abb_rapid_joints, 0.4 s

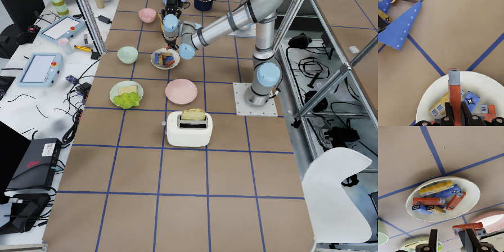R joints 87 -75 112 -131 -46 -251, 555 -83 174, 8 69 -72, -94 29 17, 34. L joints -94 -108 -110 -45 60 128, 546 59 128, 6 -52 -85, -71 58 -40, 12. Camera 456 1138 999, -4 -49 -87, -100 -1 5
T_ROB_R: MoveAbsJ [86.9,-75.3,112.1,-130.8,-46.1,-250.7], vmax, fine, tool0;
T_ROB_R: g_MoveTo 34.3;
T_ROB_L: MoveAbsJ [-94.4,-108.0,-110.1,-45.1,59.5,127.6], vmax, fine, tool0;
T_ROB_L: g_MoveTo 12.0;

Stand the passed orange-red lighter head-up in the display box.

T_ROB_R: MoveAbsJ [87.9,-73.5,111.2,-130.1,-39.5,-258.9], vmax, fine, tool0;
T_ROB_R: g_MoveTo 34.5;
T_ROB_L: MoveAbsJ [-92.3,-107.8,-109.5,-47.9,53.4,112.0], vmax, fine, tool0;
T_ROB_L: g_MoveTo 0.0;
